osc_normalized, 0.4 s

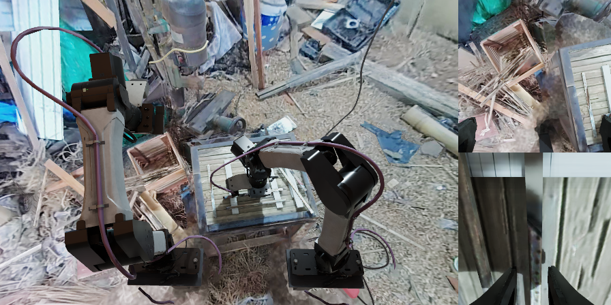R 223 -39 24, -1 1 -100, 98 17 -1, 22. L 279 271 315, 46 -1 -89, -1 -100 0, 90. Camera -152 38 869, 53 1 -85, 1 -100 -1

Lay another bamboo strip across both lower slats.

[0.005, -0.036, 0.136, -0.003, 0.003, -0.307, 0.50, 0.000, 0.000, 0.000, 0.000, 0.000, 0.000, -1.00]
